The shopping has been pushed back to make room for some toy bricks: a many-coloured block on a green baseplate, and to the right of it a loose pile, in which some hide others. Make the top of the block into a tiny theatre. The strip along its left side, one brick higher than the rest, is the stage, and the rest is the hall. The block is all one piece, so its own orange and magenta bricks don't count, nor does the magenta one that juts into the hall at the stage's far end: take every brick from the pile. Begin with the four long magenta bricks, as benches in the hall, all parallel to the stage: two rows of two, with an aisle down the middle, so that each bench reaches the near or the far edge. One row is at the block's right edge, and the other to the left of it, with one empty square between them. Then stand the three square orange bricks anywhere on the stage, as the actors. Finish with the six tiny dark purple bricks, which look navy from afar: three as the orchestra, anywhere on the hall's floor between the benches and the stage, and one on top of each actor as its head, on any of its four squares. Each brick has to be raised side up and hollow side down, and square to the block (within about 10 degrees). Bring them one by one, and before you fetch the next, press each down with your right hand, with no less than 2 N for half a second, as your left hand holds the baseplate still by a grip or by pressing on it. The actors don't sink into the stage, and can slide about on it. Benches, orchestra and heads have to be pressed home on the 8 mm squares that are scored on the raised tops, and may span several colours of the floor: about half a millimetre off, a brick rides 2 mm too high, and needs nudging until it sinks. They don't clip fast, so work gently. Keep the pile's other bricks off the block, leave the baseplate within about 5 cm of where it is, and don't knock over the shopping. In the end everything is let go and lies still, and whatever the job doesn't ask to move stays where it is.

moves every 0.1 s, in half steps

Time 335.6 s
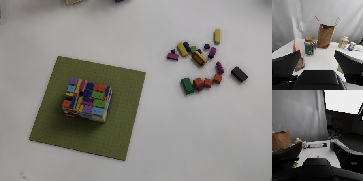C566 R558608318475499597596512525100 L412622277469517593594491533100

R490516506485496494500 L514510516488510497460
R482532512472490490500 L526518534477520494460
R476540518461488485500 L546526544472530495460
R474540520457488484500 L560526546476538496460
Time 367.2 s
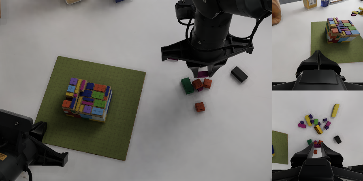C566 R528663332504599490600496503022 L451670309523568570595499470000

R460490472507546504500 L496510493
R458492472507548504500 L498510493
R458494472507548504500 L498510493
R460498470507548504500 L498510493
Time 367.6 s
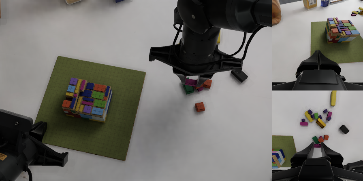C566 R522663328502600494597497478022 L451670309523568570595499470000

R462502471507548504500 L496510493
R466504474508546502500 L498510493
R469506477508546500500 L498510493
R472508480506546500500 L498510493
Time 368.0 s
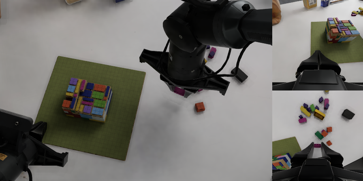C566 R517665324502600497590497456022 L451670309523568570595499470000

R478512483506546500500 L498510493
R483522485504538499500 L498510493
R487528486502530499500 L496510493
R492528492502518501500 L498510493
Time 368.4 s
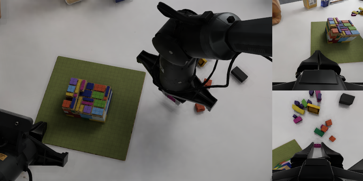C566 R514668322503600500577498436022 L451670309523568570595499470000

R495524495500508500500 L498510493
R497516497500504500514 L498510493
R497508497500500500508 L498510493
R499502496 L498510493
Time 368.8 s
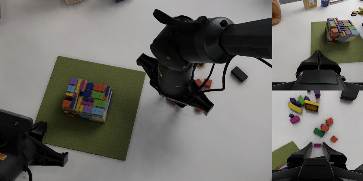C566 R514671322503600501575498434031 L451670309523568570595499470000

R499500496 L496510493
R499500496 L496510493
R499498496 L498510493
R499498496 L498510493
L498510493
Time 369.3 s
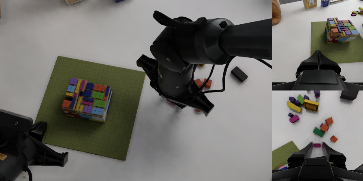C566 R514671322503600501576498435031 L451670309523568570595499470000

L498510493
R498486499 L498510493
R498472499 L498510493
R500474500499486502500 L496510493
R499482502498472501500 L496510493
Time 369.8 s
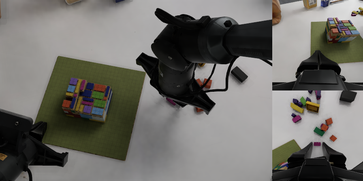C566 R514669322502600502578499438031 L451670309523568570595499470000

R499488502498458501500 L498510493
R498490499496454501500 L498510493
R500490500496454501500 L498510493
R502490501496454501500 L498510493
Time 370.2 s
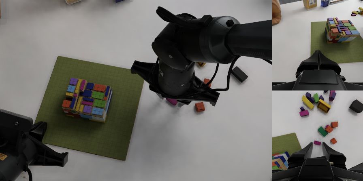C566 R513668321502600500592499460031 L451670309523568570595499470000

R501490502498454501504 L498510493
R499490502498452501500 L498510493
R501492502498468501500 L498510493
R501494502498484499500 L498510493
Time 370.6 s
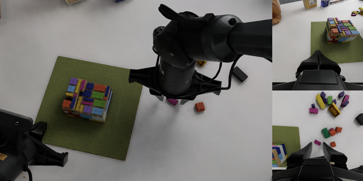C566 R513668321501600500599499484034 L451670309523568570595499470000

R501494502 L498510493
R501494502 L498510493
R499494502 L498510493
R499494502 L496510493
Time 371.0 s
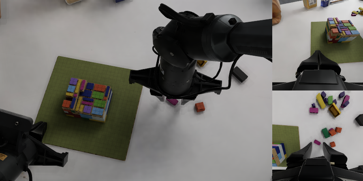C566 R514667321502600499599498484034 L451670309523568570595499470000

R499494502 L496510493
R499496502 L498510493
R499496502 L498510493
L498510493
